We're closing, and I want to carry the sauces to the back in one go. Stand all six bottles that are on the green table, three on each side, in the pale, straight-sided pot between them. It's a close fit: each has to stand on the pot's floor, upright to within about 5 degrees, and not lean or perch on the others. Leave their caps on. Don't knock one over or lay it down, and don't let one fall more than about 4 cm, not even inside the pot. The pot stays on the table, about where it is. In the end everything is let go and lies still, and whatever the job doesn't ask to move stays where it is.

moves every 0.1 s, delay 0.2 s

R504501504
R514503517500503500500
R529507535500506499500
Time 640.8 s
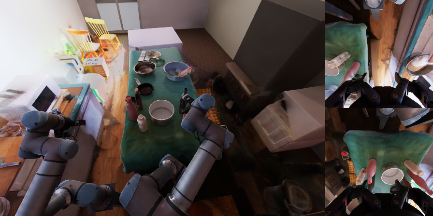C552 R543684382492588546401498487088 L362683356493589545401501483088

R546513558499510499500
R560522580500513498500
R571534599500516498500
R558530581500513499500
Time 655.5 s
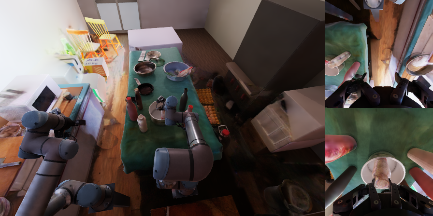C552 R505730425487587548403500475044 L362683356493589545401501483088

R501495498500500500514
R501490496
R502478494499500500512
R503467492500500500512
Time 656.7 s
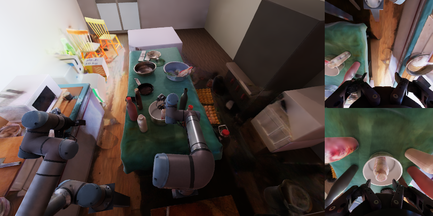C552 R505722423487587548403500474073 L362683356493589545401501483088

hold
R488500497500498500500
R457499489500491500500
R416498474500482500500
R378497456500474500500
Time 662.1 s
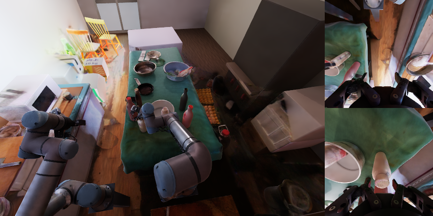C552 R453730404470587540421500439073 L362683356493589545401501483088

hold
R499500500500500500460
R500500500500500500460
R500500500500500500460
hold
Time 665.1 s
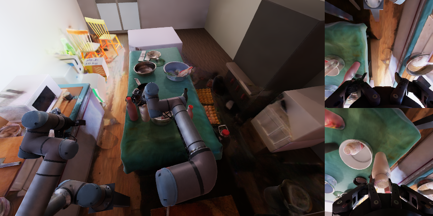C552 R461694410470587540421500439046 L362683356493589545401501483088

R499504500
R499504500
R499504500
R499503499
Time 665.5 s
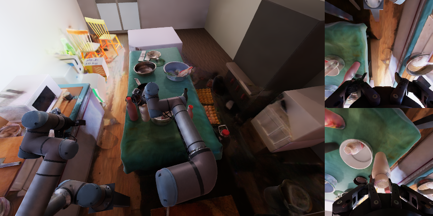C552 R461693410470586540421500439046 L362683356493589545401501483088

R500502500
hold
hold
hold
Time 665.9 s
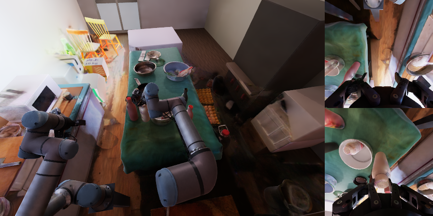C552 R460694410470586540421500439046 L362683356493589545401501483088

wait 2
R520499520499508500490
R561499556500523500490
R583500573500530500490
R574500565500527500490
R554499547500519500490
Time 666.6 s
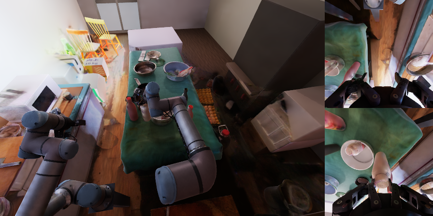C552 R465695415472587541417500444046 L362683356493589545401501483088

R532499527500511500490
R516499513500506500490
R508499506
R503499503
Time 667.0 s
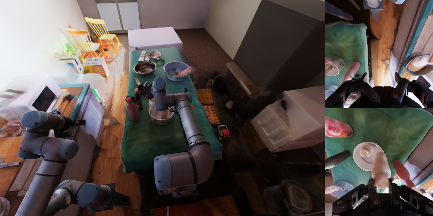C552 R479695427480587545408500460046 L362683356493589545401501483088

hold
hold
hold
hold
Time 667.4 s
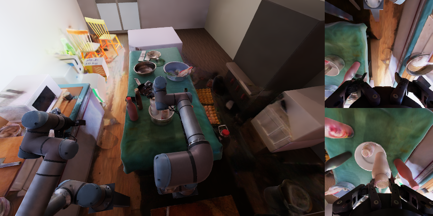C552 R482695429482587546407500463046 L362683356493589545401501483088

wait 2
R503504501
R507508504
R511512507
R512514507501500500490
R510517506
R507520503
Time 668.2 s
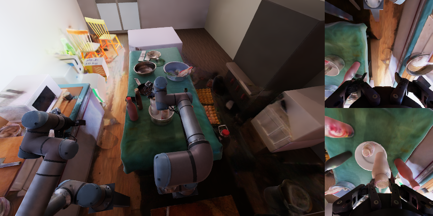C552 R482695430481587546407500463046 L362683356493589545401501483088

R504523501
R502524499
R501525498
R501525498
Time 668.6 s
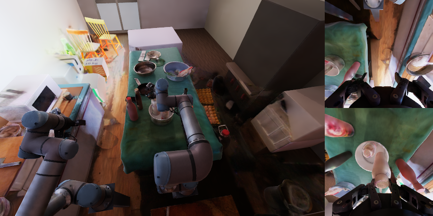C552 R484699431481586547407500463046 L362683356493589545401501483088

R501526497
R501525497
R501525497
R500525497
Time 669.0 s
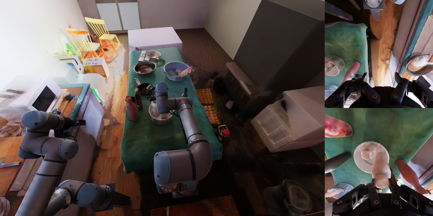C552 R484705430481586547407500463046 L362683356493589545401501483088

R500526497
R500525497
R500526497
R500526496
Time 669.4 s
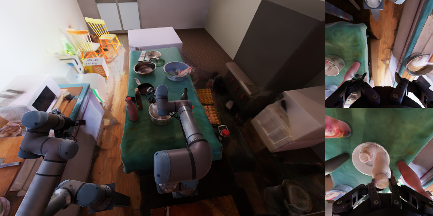C552 R484710430481586547407500463046 L362683356493589545401501483088

R500526496
R500525496
R500525497
R501525497
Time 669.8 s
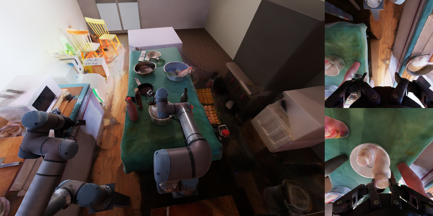C552 R484716429481586547407500462046 L362683356493589545401501483088

R501526497
R501525497
R501523497
R501521498
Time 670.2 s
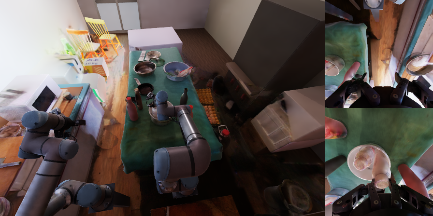C552 R484721429481586547407500462046 L362683356493589545401501483088

R500517498
R500514499
R500510499
R501507499
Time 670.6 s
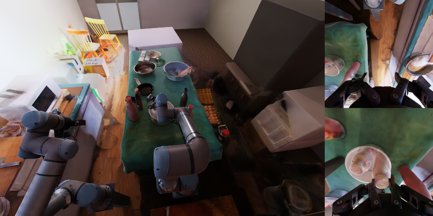C552 R484727428481586547407500462046 L362683356493589545401501483088

R501505499499501500517
R501504499499501500517
R501503499499501500517
R501502499499500500517
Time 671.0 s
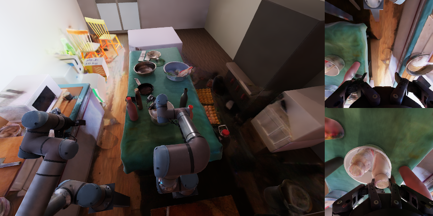C552 R484728428481586547407500463046 L362683356493589545401501483088

R501496498500500500514
R501490497
R509469493500500500507
R516448491500500500507
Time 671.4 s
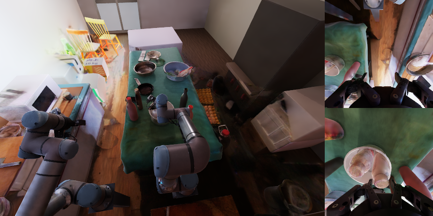C552 R484728428482586547407500463062 L362683356493589545401501483088

R528434490500500500507
R538426490500500500507
R545422490
R537440492
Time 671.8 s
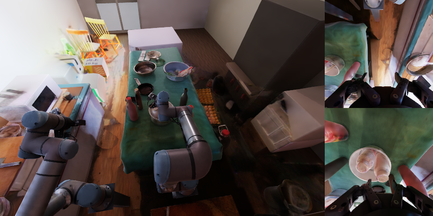C552 R487719426482587547407500463069 L362683356493589545401501483088

R539439492
R541438492
R546432492
R537445493
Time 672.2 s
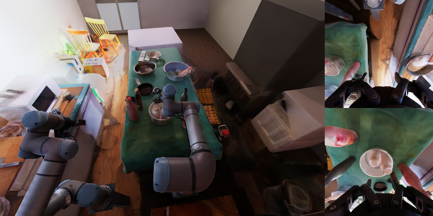C552 R497703424482587546407500463070 L362683356493589545401501483088

R526461495
R515477496
R508488498
R504493499
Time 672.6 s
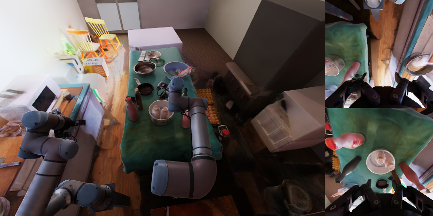C552 R506690423482587546407500463070 L362683356493589545401501483088

R502496499
R501497500
hold
hold
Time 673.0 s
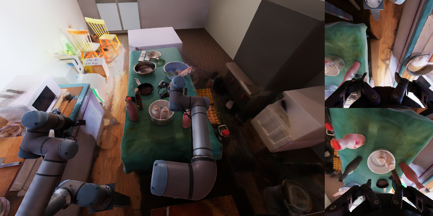C552 R507688422482587547407500463070 L362683356493589545401501483088

hold
R515506500500504500500
R554519497500515500500
R603535490500529500500
R596533489500527500500
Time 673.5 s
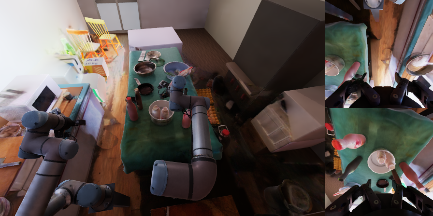C552 R508687422482586547407500463070 L362683356493589545401501483088

R623543478499535500500
R593534480499527500500
R602538471499531500500
R588534471500527500500
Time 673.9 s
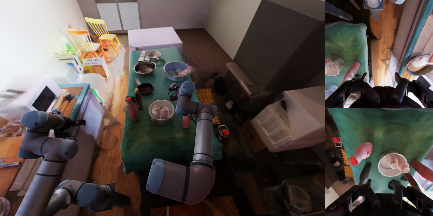C552 R532695420493586550401500485070 L362683356493589545401501483088

R566526476500521500500
R543518483500514500500
R524511490500508500500
R512506495500504500500
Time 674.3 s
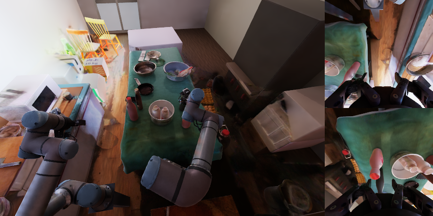C552 R553703414504587550400500507069 L362683356493589545401501483088

R506504497
R502502499
hold
hold
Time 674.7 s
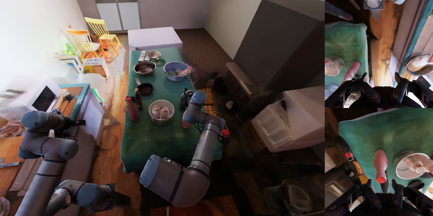C552 R557705412507587550401500513070 L362683356493589545401501483088

R498499501
R498499501
R498499501
hold
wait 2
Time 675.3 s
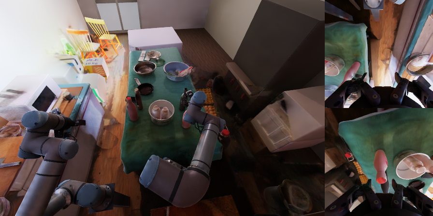C552 R557705412507587550401500513070 L362683356493589545401501483088

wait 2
R500504501
R500508503
R501511504
R500513504
R501513504
R501513504
R501512504
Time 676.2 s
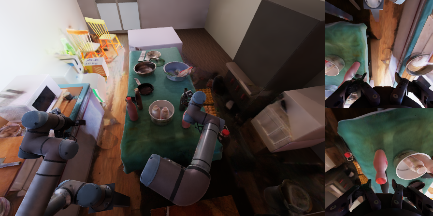C552 R557707413506587550401500512070 L362683356493589545401501483088

R500511504
R500510503
R500509503
R500508502
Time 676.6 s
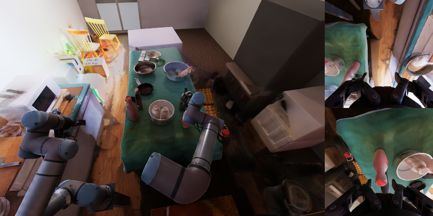C552 R557709414506587550401500512070 L362683356493589545401501483088

R500508502
R500507502
R500507502
R501506501
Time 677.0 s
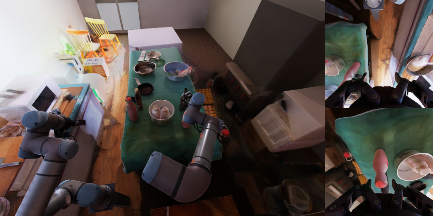C552 R557711415506587550401500512070 L362683356493589545401501483088

R501505501
R501505501
R501505501
R500505501
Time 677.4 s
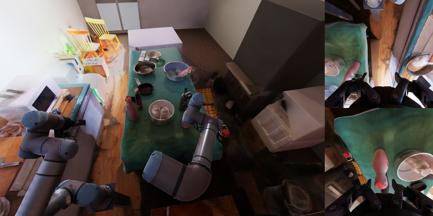C552 R557712416506587550401500512069 L362683356493589545401501483088

R500505501
R500505501
R500505501
R500505501
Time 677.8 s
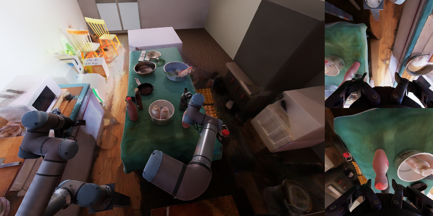C552 R557713416506587550401500512070 L362683356493589545401501483088

R500505501
R500504501
R500503500
R500502500
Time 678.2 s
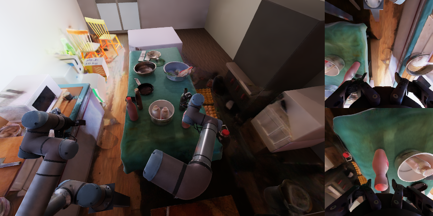C552 R557714416506587550401500512070 L362683356493589545401501483088

hold
hold
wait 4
R500500500500500500460
R500500500500500500460
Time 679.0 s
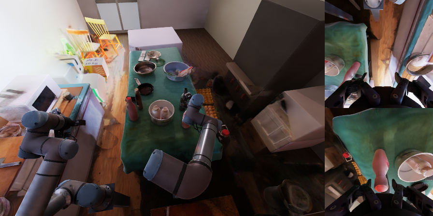C552 R557715416507587550401500513070 L362683356493589545401501483088

R500500500500500500460
hold
R500500500500500500460
R500500500500500500460
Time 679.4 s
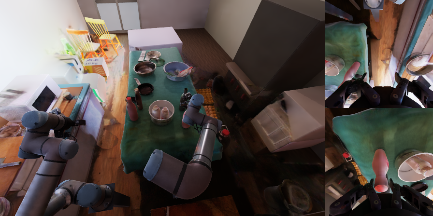C552 R557715416507587550401500513049 L362683356493589545401501483088

R500500500500500500460
R500500500500500500460
hold
hold
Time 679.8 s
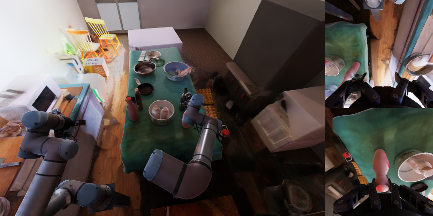C552 R557715416507587550401500513043 L362683356493589545401501483088

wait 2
R500490500
R500480501
R494464508
R489449516
R483439524
R479436529
R476434532
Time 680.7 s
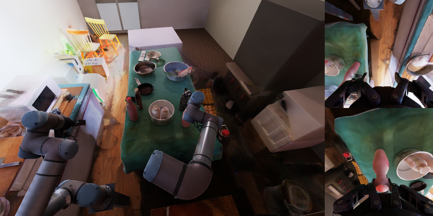C552 R556709418506587549401500513043 L362683356493589545401501483088

R474433534
R473433535
R473433535
R479448527
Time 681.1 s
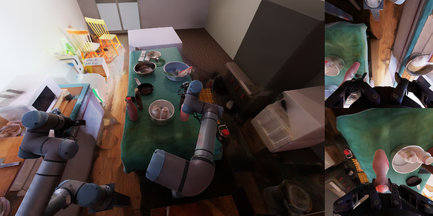C552 R551694425506587549401500513043 L362683356493589545401501483088

R486464519
R492478511
R496488505
R498493503
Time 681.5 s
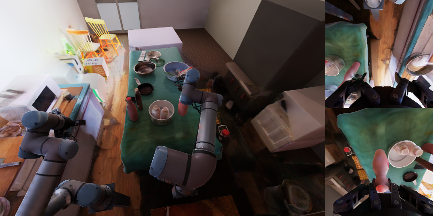C552 R546682431506587549401500513043 L362683356493589545401501483088

R499495501
R500496501
R500497500
hold
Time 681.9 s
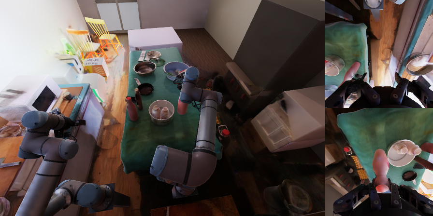C552 R545680433506587549401500513043 L362683356493589545401501483088

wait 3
R478499518500493500490
R423497556500480500490
R360499587500467500490
R370500579500469501490
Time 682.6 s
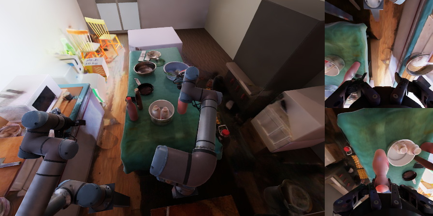C552 R543679434506587550401500511043 L362683356493589545401501483088

R396502559500476501490
R404506546500479500490
R435506529500487500490
R454504519500491500490
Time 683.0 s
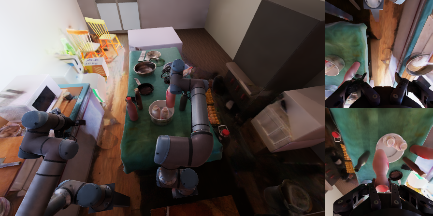C552 R515678452494586550401500488043 L362683356493589545401501483088

R473503511499495500490
R486502506
R493502503
R497502502
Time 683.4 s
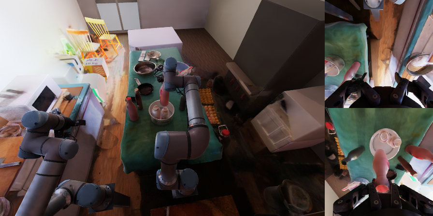C552 R503679457490587549402500479043 L362683356493589545401501483088

R498501501
hold
hold
hold
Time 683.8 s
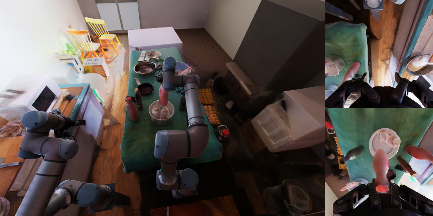C552 R501679458489587548402500478043 L362683356493589545401501483088

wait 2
R502506499
R502512499
R502518499
R502520499
R501517500
R501518500
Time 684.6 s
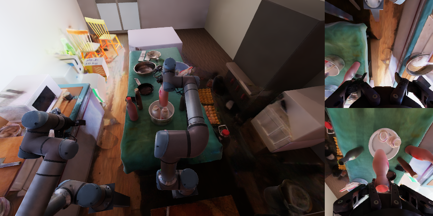C552 R502682457489587548402500478043 L362683356493589545401501483088

R501519501
R501521501
R502523502
R501520501
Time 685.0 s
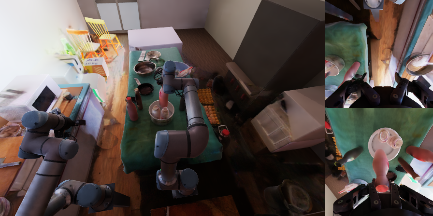C552 R502686458489587548402500478043 L362683356493589545401501483088

R502521502
R501522502
R502523502
R502524503
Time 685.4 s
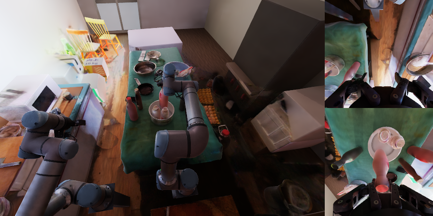C552 R502691458489587548402500478043 L362683356493589545401501483088

R501521502
R501521502
R501522502
R501523502
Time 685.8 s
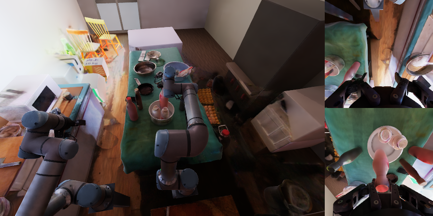C552 R502696458489587548402500478043 L362683356493589545401501483088

R502525503
R502521502
R502521502
R501522502
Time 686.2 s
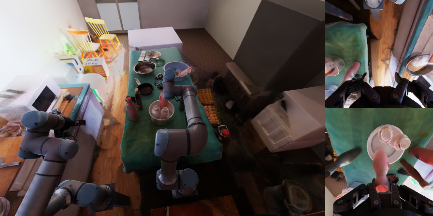C552 R502701459489587548402500478043 L362683356493589545401501483088

R501523502
R501525502
R501521502
R501519502
